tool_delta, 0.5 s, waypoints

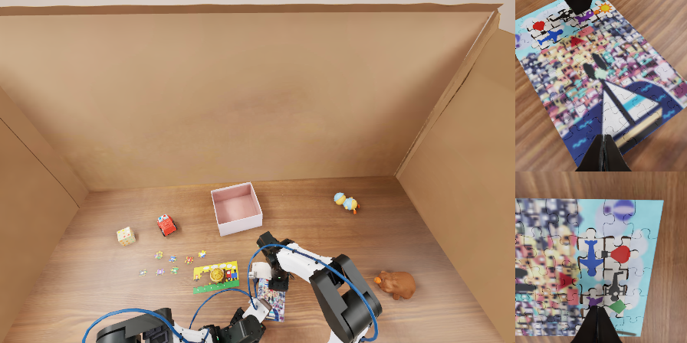R 63 885 300, 0 100 1, 12 -1 99, 1. L -2 893 198, 48 69 54, 74 1 -67, 2. Camera 909, -1 72 70, 100 1 0

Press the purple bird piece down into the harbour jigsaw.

R502504491498502500499 L500500500500500500501
